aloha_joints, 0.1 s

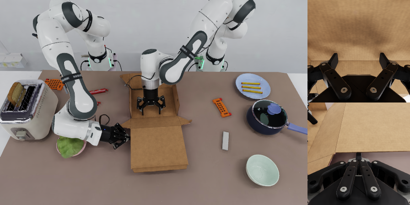R joints -20 42 32 -96 46 124 -119, 649 -133 34, -8 84 -54, 100 9 0, 0. L joints -17 27 -35 -114 56 140 88, 492 -33 5, 41 3 -91, -8 100 0, 88. Camera 1052 -32 900, -58 1 -81, 0 100 2
[-0.291, 0.465, -0.615, -1.997, 0.983, 2.439, 1.540, 1.00, -0.347, 0.740, 0.554, -1.669, 0.808, 2.170, -2.070, 0.00]

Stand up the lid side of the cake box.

[-0.310, 0.506, -0.593, -1.987, 1.019, 2.448, 1.511, 1.00, -0.359, 0.704, 0.576, -1.690, 0.832, 2.171, -2.061, 0.00]
